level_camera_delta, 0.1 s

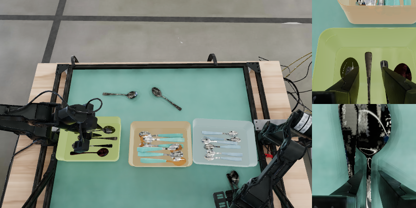R 288 1000 55, 8 100 2, -99 8 -15, 16. L -250 917 298, 59 80 1, 1 0 -100, 26. Camera 1016, -2 91 42, 100 2 0

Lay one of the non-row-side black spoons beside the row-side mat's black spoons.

R500503500500500500500 L500500500500500500501
